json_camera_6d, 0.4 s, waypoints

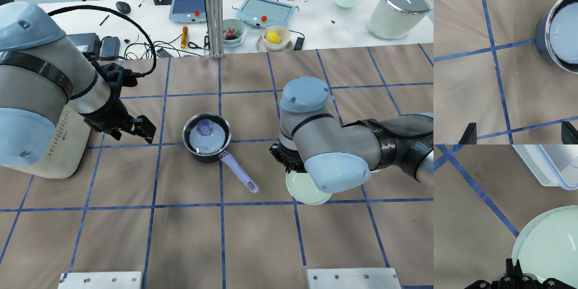R 220 74 594, 21 52 82, 75 45 -48, 3. L -216 -14 518, 9 42 90, 99 10 -14, 87. Camera 696, -5 -41 -91
{"right": {"position": [0.220, 0.074, 0.594], "rotation": [0.626, -0.722, 0.295, 0.749, 0.453, -0.483], "gripper": 0.003}, "left": {"position": [-0.216, -0.014, 0.518], "rotation": [0.149, -0.900, 0.409, 0.985, 0.099, -0.140], "gripper": 0.087}}

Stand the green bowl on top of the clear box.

{"right": {"position": [0.247, 0.041, 0.565], "rotation": [0.626, -0.722, 0.295, 0.749, 0.452, -0.484], "gripper": 0.000}, "left": {"position": [-0.216, -0.014, 0.519], "rotation": [0.149, -0.900, 0.409, 0.985, 0.099, -0.140], "gripper": 0.088}}
